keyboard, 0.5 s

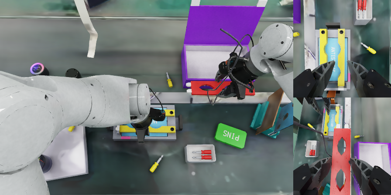R 245 664 313, -35 94 1, 0 -1 100, 48. L 2 765 209, 18 98 0, -1 1 -100, 33. Camera 859, 1 92 38, 100 -1 0

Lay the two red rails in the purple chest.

R> d40 f67 w113 x13 L> x1
